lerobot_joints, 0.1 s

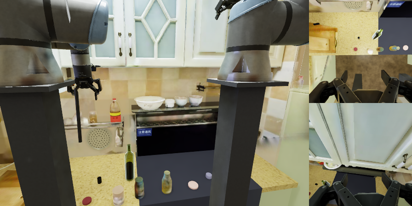R joints -103 -69 -133 -23 103 -17, 439 -488 1084, 74 4 -67, 12 -99 7, 88. L joints -72 -120 -156 11 88 18, 326 262 658, 10 0 -100, 0 -100 0, 87. Camera -435 53 815, 96 -16 -23, -16 -99 0
{"right_j1.pos": -103.3, "right_j2.pos": -68.5, "right_j3.pos": -132.5, "right_j4.pos": -22.5, "right_j5.pos": 102.5, "right_j6.pos": -17.4, "right_grip.pos": 100, "left_j1.pos": -71.7, "left_j2.pos": -120.2, "left_j3.pos": -155.9, "left_j4.pos": 11.3, "left_j5.pos": 88.2, "left_j6.pos": 17.9, "left_grip.pos": 100}

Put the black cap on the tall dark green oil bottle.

{"right_j1.pos": -89.2, "right_j2.pos": -77.8, "right_j3.pos": -136.6, "right_j4.pos": -17.0, "right_j5.pos": 93.3, "right_j6.pos": -19.4, "right_grip.pos": 100, "left_j1.pos": -71.7, "left_j2.pos": -120.2, "left_j3.pos": -155.9, "left_j4.pos": 11.3, "left_j5.pos": 88.2, "left_j6.pos": 17.9, "left_grip.pos": 100}
